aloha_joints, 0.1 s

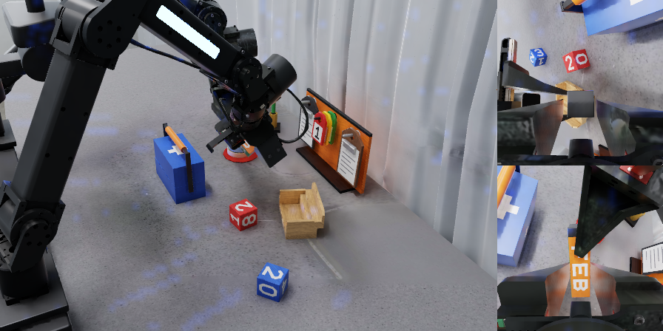R joints 12 118 79 -22 -35 99, 440 -52 139, 24 65 -73, 92 8 37, 24. L joints -18 141 120 -61 46 -2, 437 -19 144, -15 -71 -68, 25 64 -73, 35. Camera 23 -833 611, 41 74 -53, 87 -49 0
[-0.312, 2.465, 2.092, -1.060, 0.802, -0.037, 0.42, 0.217, 2.055, 1.387, -0.389, -0.608, 1.720, 0.28]

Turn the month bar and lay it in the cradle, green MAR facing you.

[-0.287, 2.452, 2.115, -1.126, 0.803, -0.003, 0.43, 0.213, 2.058, 1.398, -0.411, -0.588, 1.733, 0.16]
